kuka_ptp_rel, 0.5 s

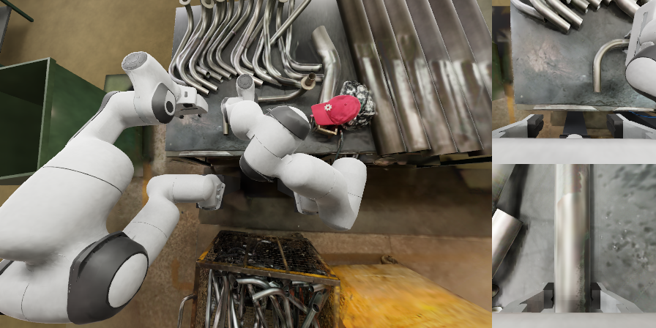R joints 73 50 -36 -108 51 158 136, 542 75 45, 27 6 -96, -96 -5 -28, 38. L joints 1 -38 1 -159 0 119 44, 324 306 297, -3 -1 -100, 4 -100 1, 78. Camera 35 -9 865, 12 10 -99, 2 -100 -10

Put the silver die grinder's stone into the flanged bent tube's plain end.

R: PTP_REL {A1 1.76, A2 -2.54, A3 -1.61, A4 -2.21, A5 -1.08, A6 -0.64, A7 0.50}
R: GRIP(51.9)
